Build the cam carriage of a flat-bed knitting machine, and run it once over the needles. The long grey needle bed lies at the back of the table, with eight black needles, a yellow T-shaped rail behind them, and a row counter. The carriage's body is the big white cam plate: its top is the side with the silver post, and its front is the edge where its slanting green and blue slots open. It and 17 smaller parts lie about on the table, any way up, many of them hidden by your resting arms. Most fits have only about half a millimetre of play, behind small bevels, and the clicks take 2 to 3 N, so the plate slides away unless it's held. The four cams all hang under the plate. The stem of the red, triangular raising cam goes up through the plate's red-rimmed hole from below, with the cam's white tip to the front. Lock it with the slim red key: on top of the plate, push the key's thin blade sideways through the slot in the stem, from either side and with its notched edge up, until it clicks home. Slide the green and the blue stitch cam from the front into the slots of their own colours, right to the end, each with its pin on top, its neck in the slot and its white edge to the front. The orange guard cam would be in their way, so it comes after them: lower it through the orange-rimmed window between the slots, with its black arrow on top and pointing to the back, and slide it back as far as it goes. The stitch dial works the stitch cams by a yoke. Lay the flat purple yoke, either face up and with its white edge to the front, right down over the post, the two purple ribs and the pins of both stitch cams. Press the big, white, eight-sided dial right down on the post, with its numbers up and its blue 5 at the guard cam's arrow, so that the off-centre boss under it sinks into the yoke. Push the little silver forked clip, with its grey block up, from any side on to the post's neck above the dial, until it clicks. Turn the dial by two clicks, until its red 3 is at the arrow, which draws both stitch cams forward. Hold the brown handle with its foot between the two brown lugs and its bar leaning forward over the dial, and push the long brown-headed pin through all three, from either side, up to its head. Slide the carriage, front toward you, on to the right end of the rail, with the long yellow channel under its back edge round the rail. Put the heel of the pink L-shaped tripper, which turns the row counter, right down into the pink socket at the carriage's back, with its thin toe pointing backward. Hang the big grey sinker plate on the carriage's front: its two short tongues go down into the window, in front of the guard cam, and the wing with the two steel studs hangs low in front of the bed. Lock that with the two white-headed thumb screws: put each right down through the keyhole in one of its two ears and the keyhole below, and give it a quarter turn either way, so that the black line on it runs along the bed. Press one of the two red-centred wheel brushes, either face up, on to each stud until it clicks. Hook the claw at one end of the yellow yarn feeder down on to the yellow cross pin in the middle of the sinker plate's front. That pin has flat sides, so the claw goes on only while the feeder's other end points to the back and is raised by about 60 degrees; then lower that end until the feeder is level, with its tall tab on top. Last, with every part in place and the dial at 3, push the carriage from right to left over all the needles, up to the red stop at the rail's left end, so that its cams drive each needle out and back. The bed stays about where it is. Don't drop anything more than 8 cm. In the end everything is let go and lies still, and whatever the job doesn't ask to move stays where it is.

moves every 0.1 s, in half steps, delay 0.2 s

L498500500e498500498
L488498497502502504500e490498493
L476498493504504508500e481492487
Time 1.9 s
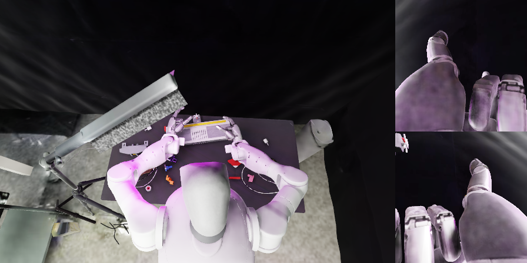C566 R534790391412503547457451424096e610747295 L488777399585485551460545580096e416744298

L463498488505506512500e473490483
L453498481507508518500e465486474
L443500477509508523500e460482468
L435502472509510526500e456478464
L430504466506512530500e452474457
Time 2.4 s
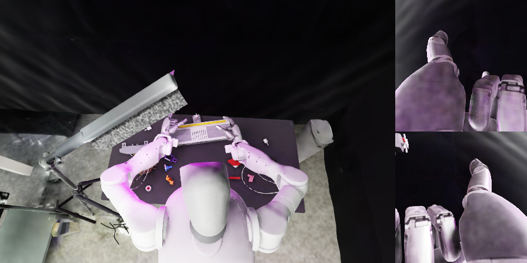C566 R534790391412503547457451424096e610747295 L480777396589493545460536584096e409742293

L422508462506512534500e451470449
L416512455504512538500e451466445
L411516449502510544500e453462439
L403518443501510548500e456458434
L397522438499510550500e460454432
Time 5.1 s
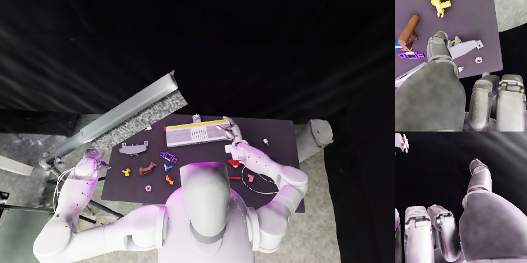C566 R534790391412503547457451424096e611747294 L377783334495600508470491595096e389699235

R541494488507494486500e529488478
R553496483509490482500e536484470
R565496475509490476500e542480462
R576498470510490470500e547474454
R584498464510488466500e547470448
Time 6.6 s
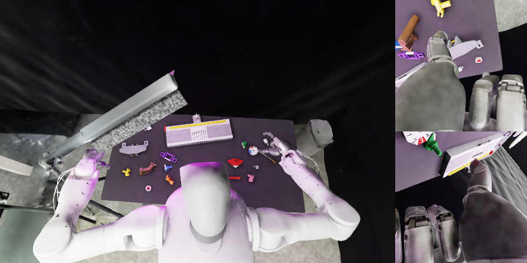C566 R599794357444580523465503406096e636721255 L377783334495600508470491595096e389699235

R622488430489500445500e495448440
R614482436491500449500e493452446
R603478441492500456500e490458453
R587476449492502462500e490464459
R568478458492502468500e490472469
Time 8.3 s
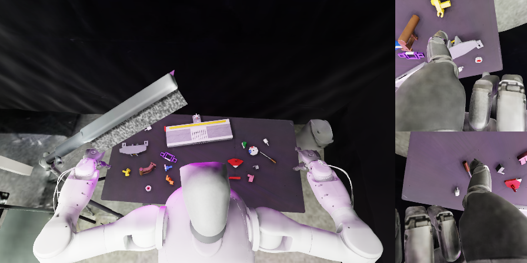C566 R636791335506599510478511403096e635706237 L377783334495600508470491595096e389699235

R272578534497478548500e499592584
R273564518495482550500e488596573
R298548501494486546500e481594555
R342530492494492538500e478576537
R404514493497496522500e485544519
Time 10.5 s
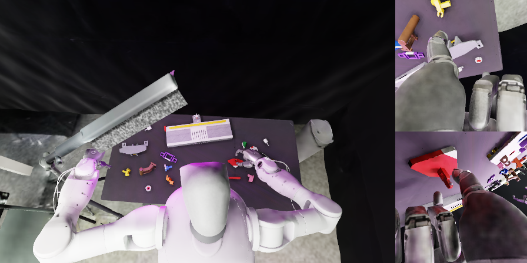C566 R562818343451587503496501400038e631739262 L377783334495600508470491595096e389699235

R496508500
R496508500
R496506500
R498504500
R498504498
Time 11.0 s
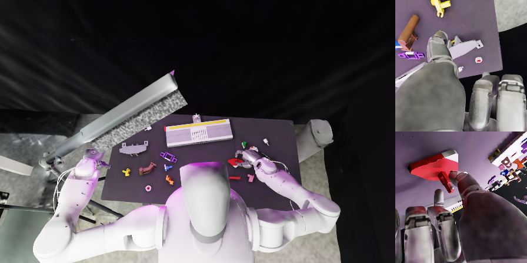C566 R561819343451587503496501400027e631740263 L377783334495600508470491595096e389699235

R498506498
R496508500
R496506500
R496506500
R496508500
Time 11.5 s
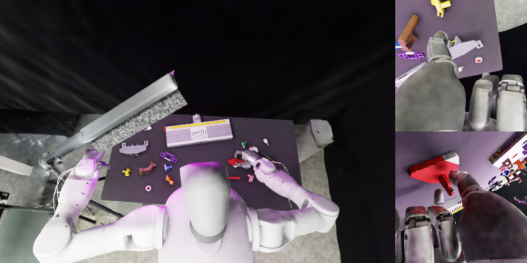C566 R560821343451587503496501400027e630741263 L377783334495600508470491595096e389699235

R498506500
R500502500500500500473
R498500500500500500473
R498500500500500500495
R500500498500500500495
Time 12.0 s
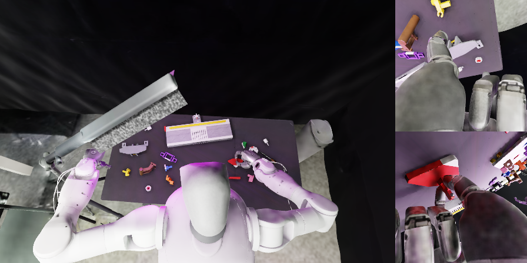C566 R560822343451587503496501400008e630742264 L377783334495600508470491595096e389699235

R500500498500500500495
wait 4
R458482502498496500495e494512508
R384440502496492502495e479534517
R376426501500492502495e477538519
R440462499e487520509
R490494499
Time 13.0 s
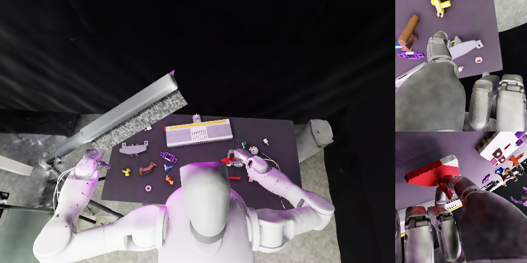C566 R545814343451587500499499400008e628745265 L377783334495600508470491595096e389699235

hold
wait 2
R490502499e494508504
R462512500e479532509
R428522502500498500495e457558516
R404524503e439578517
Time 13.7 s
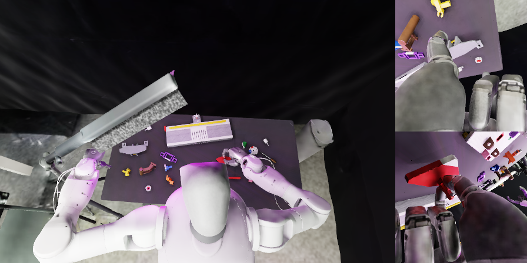C566 R539812343451587500500500400008e625750267 L377783334495600508470491595096e389699235

R392522502e423584512
R390516500502502502495e416582505
R400510501502506504495e418570498
R422506500498506504495e430552496
R452502499e456530496
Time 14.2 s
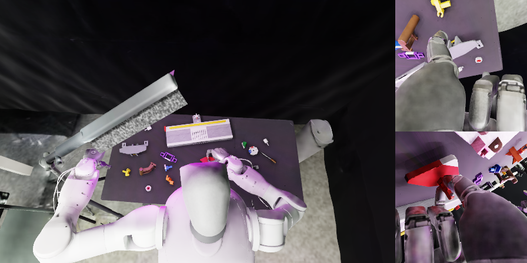C566 R514818344451587501500501400008e609768269 L377783334495600508470491595096e389699235

R482500499e482512497
hold
hold
hold
hold
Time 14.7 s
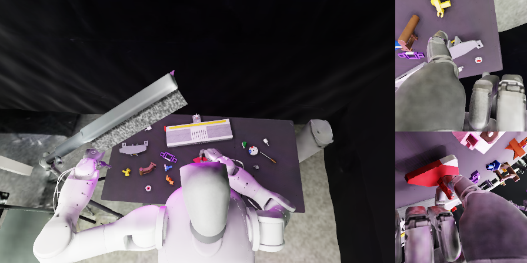C566 R505818343449586501498500400008e600774269 L377783334495600508470491595096e389699235

R502502500
R504506500
R504506500
R502506500
R502506500e489510485
R504506498500502500495e487512481
R502506498
R502506500
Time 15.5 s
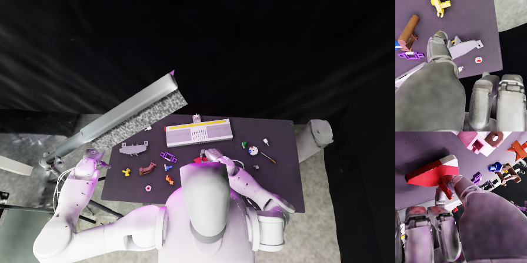C566 R507820344450586502498500400008e599775267 L377783334495600508470491595096e389699235

R500506500
R500506500
R498506498
R498506498e487510487
R498504500e487510487
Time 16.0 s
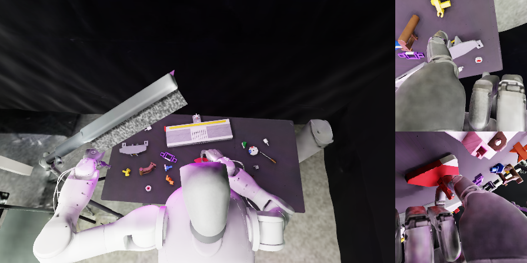C566 R507821344450587502497500400008e598776266 L377783334495600508470491595096e389699235

hold
hold
hold
R500500498498498498522
R500500498498498498522
R500500500500500500514
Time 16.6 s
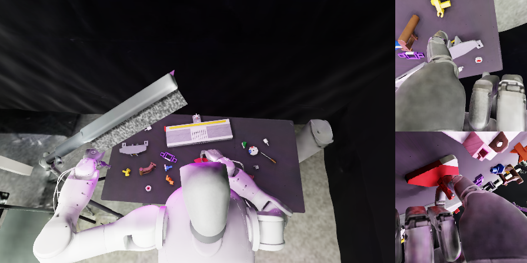C566 R507822343450587501497500400009e597777264 L377783334495600508470491595096e389699235

hold
hold
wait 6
R506492500e504498498
R516474501e514494497
R518472501e516492497
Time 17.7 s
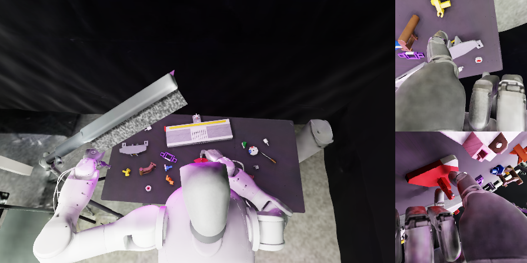C566 R507822343450587501498500400025e597777264 L377783334495600508470491595096e389699235

R508488500e508496498
R502498500
hold
hold
hold
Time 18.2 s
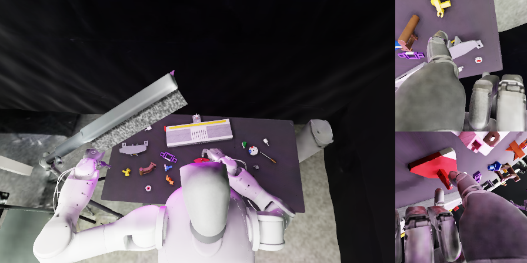C566 R509818343450587501498500400025e600775264 L377783334495600508470491595096e389699235

R528490505502498498500e526484501
R579466512506494496500e570452506
R587460515506492496500e576444504
R546478508504496496500e538470502
R510496501
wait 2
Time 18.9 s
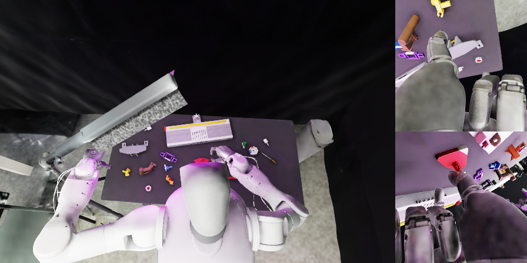C566 R522812345452588502502503400025e611767265 L377783334495600508470491595096e389699235

hold
R504492504502498498500e508492506
R513472511506492494500e527466525
R529450516511488491500e548436541
R549442519511488487500e558414539
R561444517509492484500e557406529
R561454513507498486500e545418512
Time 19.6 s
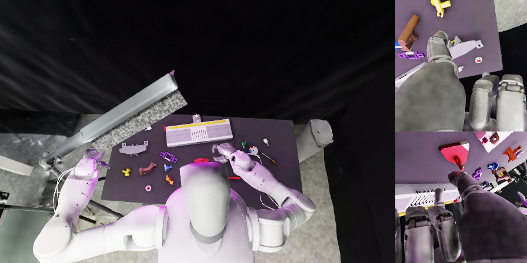C566 R527805347457590503509508401025e617759270 L377783334495600508470491595096e389699235

R544470508504500492500e528448502
R518488503e510480499
hold
hold
hold
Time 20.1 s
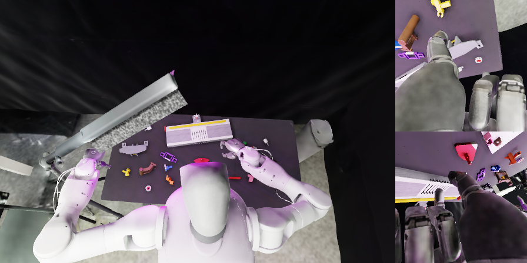C566 R537797350464593506512511401025e626744273 L377783334495600508470491595096e388699235

hold
L530514510498508496500e495512510
L604544534497528486500e486540533
L687566552497548478500e483566563
L730560550497560478500e488570581
L716538536499558484500e496558582
L643518518501540490500e501536558
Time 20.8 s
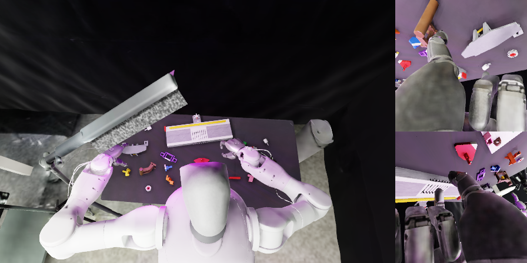C566 R537797350464593506512511401025e626744273 L405793341507600505494495600096e386707243

L558506505500516496500e501514524
L510502501
hold
hold
hold
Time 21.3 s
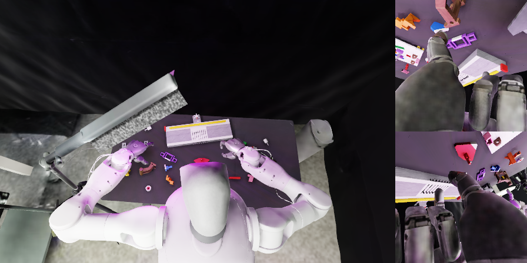C566 R537797350464593506512511401025e626744273 L429796345514599503517495598096e386715255

L514504501500504498500e500504506
L548512503500514496500e503514524
L594522501500528494500e506526546
L636528497500540494500e512532569
L665528487502552494500e523534587
L682522472504562494500e535530602
L685522454506568496500e546524611
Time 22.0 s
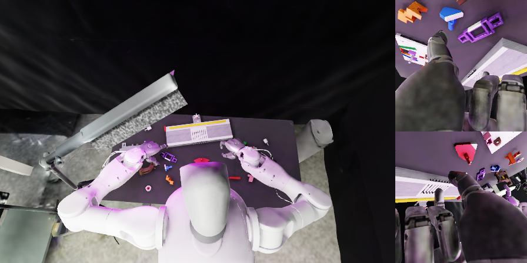C566 R537797350464593506512511401025e626744273 L452802344518598499540494592096e389720266

L676520437508572500500e560514613
L656520422510574505500e570502610
L627520417512574509500e577492602
L595522417511570513500e579482588
L564522425511562513500e576478574
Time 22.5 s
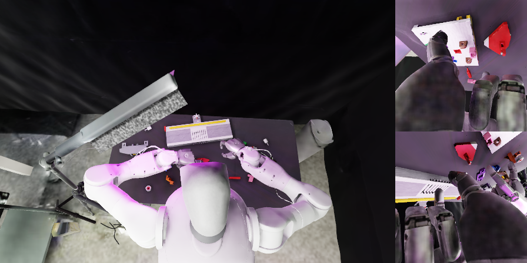C566 R537797350464593506512511401025e626744273 L496808328515599494587490548096e402724293

L539520438509550513500e567476556
L522516455507538510500e552480539
L511510475504524506500e533488522
L504504492502508502500e512496509
hold
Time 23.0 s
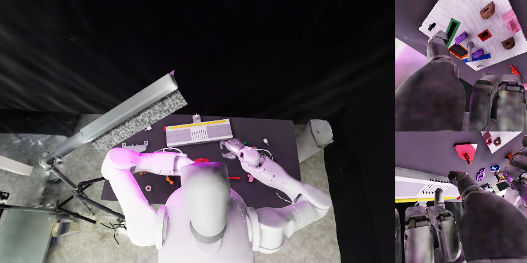C566 R537797350464593506512511401025e626744273 L508813312502600498600498503096e419719309

hold
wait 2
L500504500500500500488
L504508500500500500488
L506510500498500500495
L504508500498500500489
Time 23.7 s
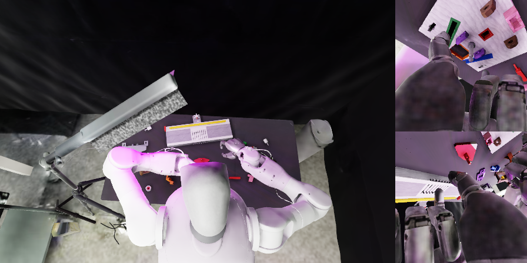C566 R537797350464593506512511401025e626744273 L509814311501600499600499501086e421719310

L504508500500500500489e515490511
L504506500e517486511
L504504500
L502506500
L502508500
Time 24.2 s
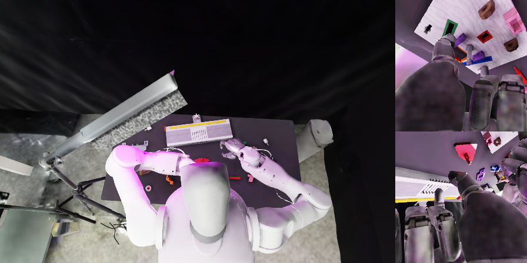C566 R537797350464593506512511401025e626744273 L510816312501600499600499501071e424718312

L502508500
L502506498e514490507
L500506498e516488509
L502506500
L502508500
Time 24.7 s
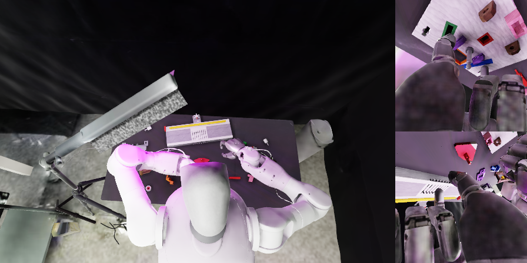C566 R537797350464593506512511401025e626744273 L510818311501600498600499501071e425718313

L502508500
hold
L500500498500500498460
L500500498500500498460e506492504
L500500500498500500460e508492504
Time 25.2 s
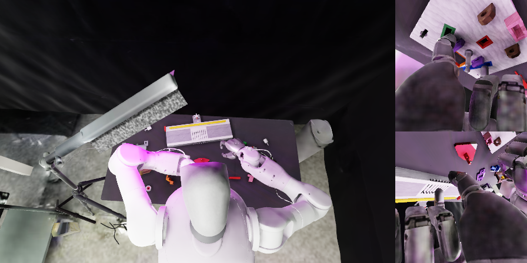C566 R537797350464593506512511401025e626744273 L510820312501600499600499501063e427718314

L500500500498500500460
L500500500500500500460
hold
hold
hold
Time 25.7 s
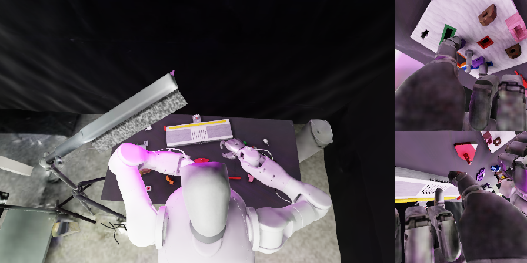C566 R537797350464593506512511401025e626744273 L510820312502600498600498501054e427718314

hold
L489474519e486484493
L469416556502496502490e453448477
L456370576e434428460
L463388558504498498490e446442463
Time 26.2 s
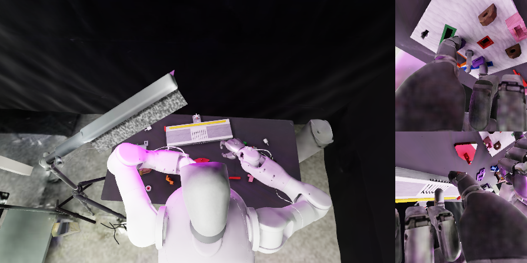C566 R537797350464593506512511401025e626744273 L508815315501600498600499501054e425715313

L483450525e475476481
L496490504
hold
hold
hold
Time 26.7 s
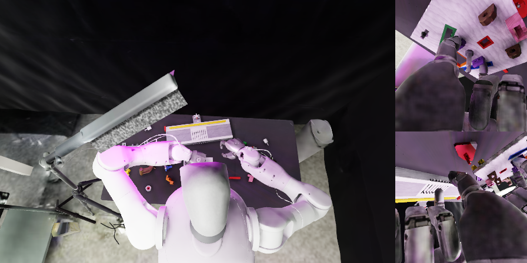C566 R537797350464593506512511401025e626744273 L502798324502600500600498503054e417706308

L501506510e508504506
L508522534e523514517
L515538557e541528528
L521544563e548534531
L523538553e547534527
L518524533e531524516
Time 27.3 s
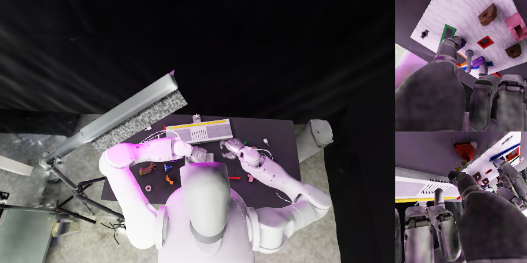C566 R537797350464593506512511401025e626744273 L504804333501600500600499503054e421709311

L509510513e514510507
hold
hold
hold
hold
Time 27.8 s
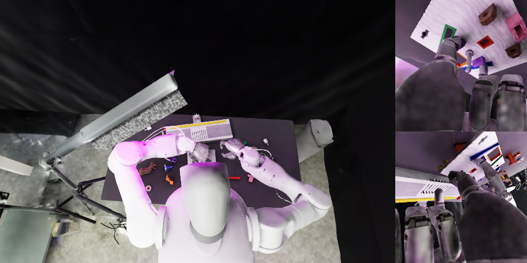C566 R537797350464593506512511401025e626744273 L507808339501600500600499503054e427713314

L500506498
L500510498
L502510500
L502508500498500500490e516492507
L500506500e518486507
L502504502
L500506500
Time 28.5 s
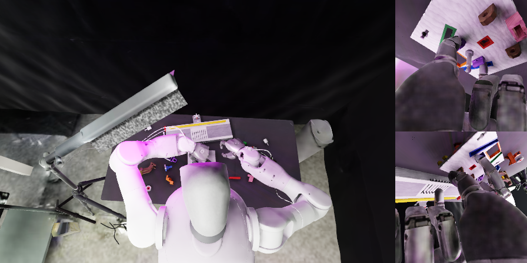C566 R537797350464593506512511401025e626744273 L507810339502600499600498503054e429713315

L500506500
L500504502
L500504500e516486505
L500506500e518486507
L502506502
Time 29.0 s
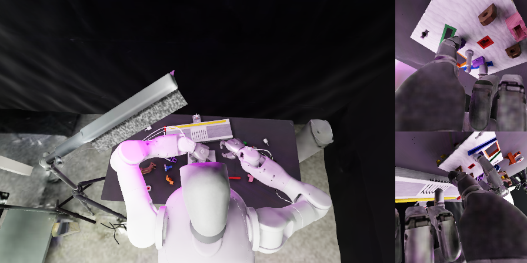C566 R537797350464593506512511401025e626744273 L507811339502600498600498503054e430713315

L500506502
L500506500
L500508500
L500508500e516492505
L500506500e518488505
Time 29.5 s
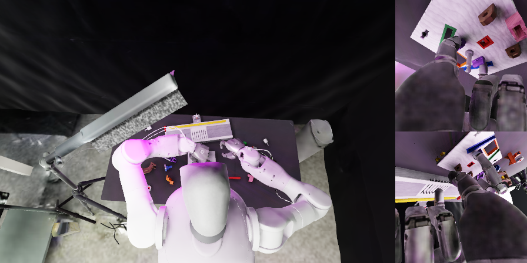C566 R537797350464593506512511401025e626744273 L507813339502600499600498503054e433712316

hold
hold
hold
hold
L500504502
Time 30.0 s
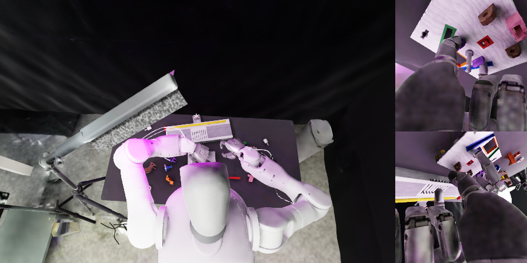C566 R537797350464593506512511401025e626744273 L507814339502600499600499502054e435711317

L500508502
L500510500
L500508500
L498508500
L498508500e512494503
L500508500e516492505
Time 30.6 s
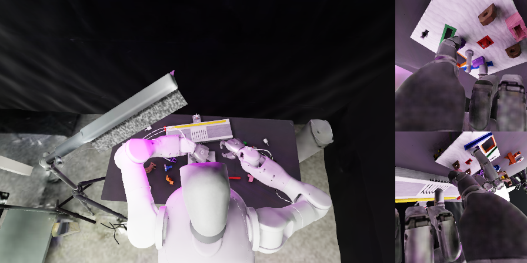C566 R537797350464593506512511401025e626744273 L507816339502600499600498503054e436712317

L502506500
L500506500
L498506500
L500508500
L500508500
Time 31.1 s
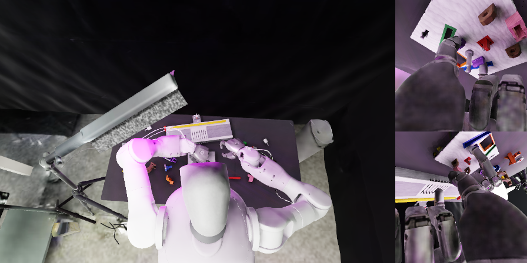C566 R537797350464593506512511401025e626744273 L507817339502600499600498503054e438712318

L500506498
L498506498e512492503
L500506500e514492503
L502504502
hold
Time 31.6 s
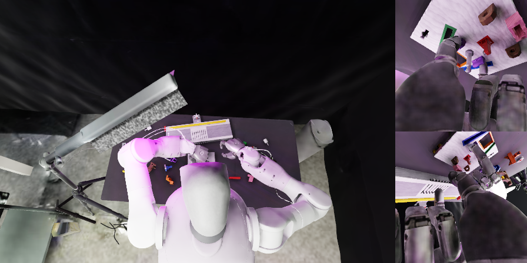C566 R537797350464593506512511401025e626744273 L507819339502600499600498503054e439712318

hold
hold
hold
L500500500502498500521
L500500500502498500521
L498500500500500500518
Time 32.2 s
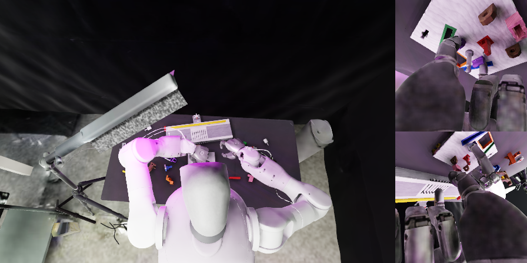C566 R537797350464593506512511401025e626744273 L507820339502600499600498503054e440712318

hold
hold
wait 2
L500488500
L500476500
L500472502
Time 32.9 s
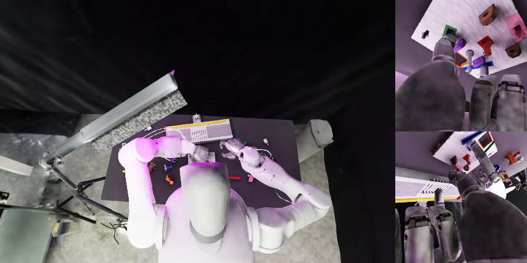C566 R537797350464593506512511401025e626744273 L507819339502600499600498503070e440711318

L500480500
L500492500
hold
hold
hold
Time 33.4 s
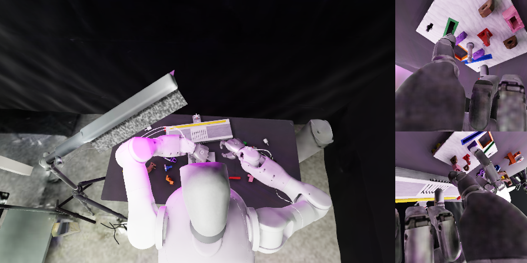C566 R537797350464593506512511401025e627743272 L507815339502600499600498503070e438708318

hold
R509510488498502502500e507496490
R532536460494504508500e522482465
R560560423489508513500e535462438
R580566398487510515500e540442424
R586556392487512513500e536430428
R577538408491510510500e525434443
R549520441496506504500e514454467
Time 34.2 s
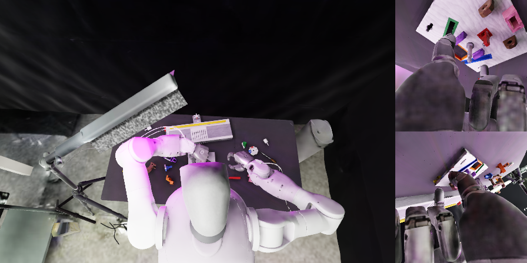C566 R550808332455589502505505400025e633735261 L507815339502600499600498503070e438708318

R519508475e505480488
R504500494
hold
hold
hold
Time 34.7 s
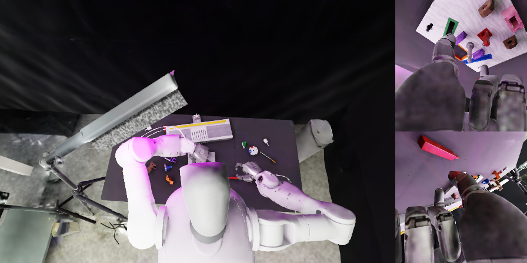C566 R559812322452588501501502400025e636727254 L507815339502600499600498503070e438708318

R509518490500502502500e500504498
R526550469498504502500e498506496
R528554461e498506496
R513526479e500504498
R502506496
hold
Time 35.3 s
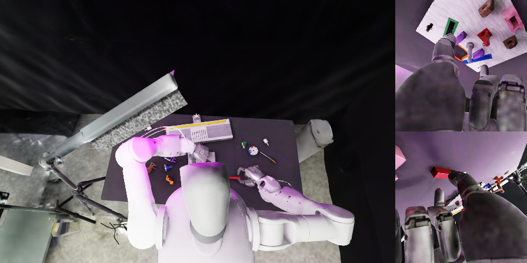C566 R563820317451587501499501400025e636727253 L507815339502600499600498503070e438708318

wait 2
R498504500
R496506500
R496506502
R498508502
R498508500
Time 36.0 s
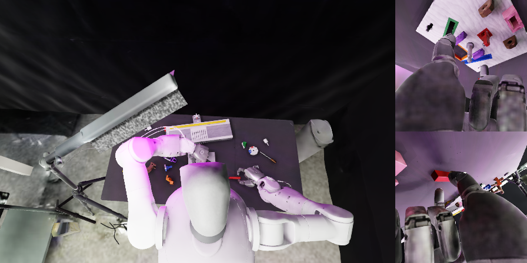C566 R562821316451587501499501400025e635728253 L507815339502600499600498503070e438708318

R496506500
R496506500500502502500
R498506500
R498506500
R498506500
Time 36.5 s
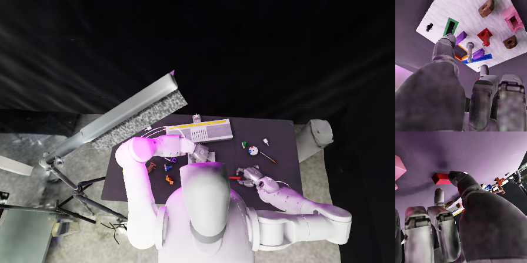C566 R562822317451587502498501400025e635730254 L507815339502600499600498503070e438708318

R496506500
R496506500
R498506500
R498506500
R498504498500500500474
